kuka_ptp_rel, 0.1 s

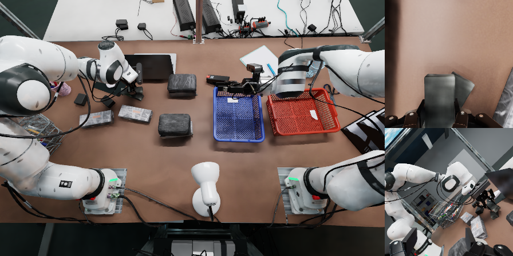R joints 32 8 -5 -139 113 104 -106, 403 -69 293, 1 100 0, 71 -1 -71, 73. L joints -6 23 -5 -125 4 148 69, 546 411 49, 0 0 -100, -99 -10 0, 42. Camera -11 34 933, 32 2 -95, 0 -100 -2

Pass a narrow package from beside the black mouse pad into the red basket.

R: GRIP(72.7)
L: PTP_REL {A1 1.35, A2 -1.31, A3 -1.01, A4 0.33, A5 -3.57, A6 -2.04, A7 2.13}
L: GRIP(1.9)
